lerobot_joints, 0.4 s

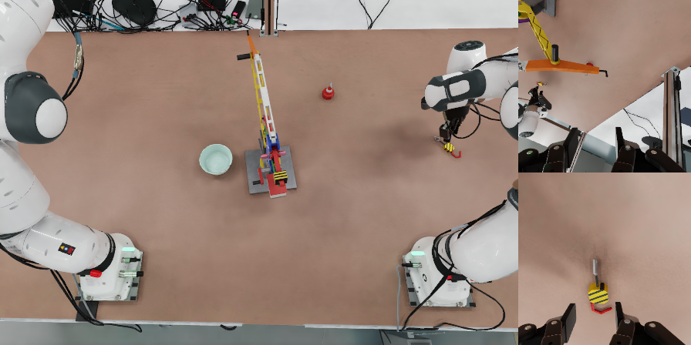R joints 24 19 -30 -133 -12 132 -42, 429 -646 66, -30 -29 -91, 71 -70 -1, 47. L joints -20 20 7 -73 -43 108 -130, 676 201 501, 13 -66 -74, 85 46 -27, 44. Camera -124 9 1060, 38 3 -93, 2 -100 -3
{"right_j1.pos": 23.5, "right_j2.pos": 18.6, "right_j3.pos": -30.1, "right_j4.pos": -133.4, "right_j5.pos": -12.3, "right_j6.pos": 131.8, "right_j7.pos": -41.9, "right_grip.pos": 53, "left_j1.pos": -20.2, "left_j2.pos": 20.3, "left_j3.pos": 6.9, "left_j4.pos": -72.6, "left_j5.pos": -43.1, "left_j6.pos": 107.7, "left_j7.pos": -129.6, "left_grip.pos": 49}

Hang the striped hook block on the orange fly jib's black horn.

{"right_j1.pos": 23.0, "right_j2.pos": 21.3, "right_j3.pos": -30.0, "right_j4.pos": -135.5, "right_j5.pos": -13.0, "right_j6.pos": 136.9, "right_j7.pos": -42.4, "right_grip.pos": 59, "left_j1.pos": -20.2, "left_j2.pos": 20.6, "left_j3.pos": 6.9, "left_j4.pos": -72.2, "left_j5.pos": -43.1, "left_j6.pos": 107.5, "left_j7.pos": -129.7, "left_grip.pos": 50}
